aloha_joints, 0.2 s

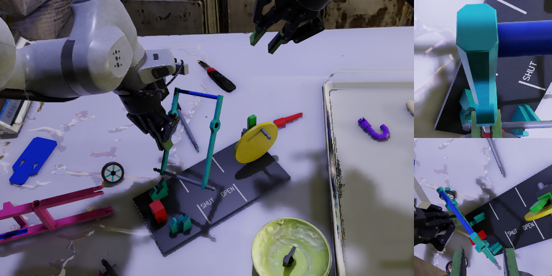R joints 14 16 4 -96 36 118 0, 620 10 345, 2 56 -83, 5 -83 -56, 34. L joints 41 20 -47 -122 2 129 22, 532 219 144, -13 -22 -97, -44 -86 25, 9. Camera -8 13 846, 62 13 -78, 9 -99 -9
[0.714, 0.349, -0.819, -2.135, 0.028, 2.258, 0.385, 0.10, 0.240, 0.278, 0.068, -1.674, 0.621, 2.063, -0.005, 0.39]

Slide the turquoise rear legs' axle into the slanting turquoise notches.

[0.682, 0.212, -0.845, -2.280, 0.157, 2.409, 0.577, 0.00, 0.240, 0.278, 0.068, -1.674, 0.621, 2.063, -0.005, 0.39]
